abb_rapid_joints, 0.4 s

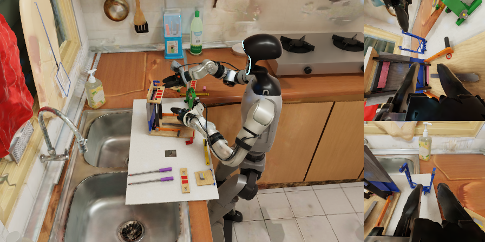R joints -41 -47 10 -7 69 56 -29, 419 -174 117, 91 10 -41, 11 -99 -2, 29. L joints -28 30 -38 -18 31 17 -31, 339 -18 74, 65 -67 -35, -49 -2 -87, 35. Camera 143 1033 919, 12 -76 -64, -99 -16 0
T_ROB_R: MoveAbsJ [-40.6,-47.4,9.9,-7.2,69.4,56.2,-28.6], vmax, fine, tool0;
T_ROB_R: g_MoveTo 29.2;
T_ROB_L: MoveAbsJ [-28.1,30.1,-37.9,-17.7,30.6,17.4,-30.7], vmax, fine, tool0;
T_ROB_L: g_MoveTo 35.3;

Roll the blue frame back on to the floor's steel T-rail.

T_ROB_R: MoveAbsJ [-38.3,-44.1,10.8,-8.6,65.6,51.7,-32.8], vmax, fine, tool0;
T_ROB_R: g_MoveTo 28.4;
T_ROB_L: g_MoveTo 35.0;
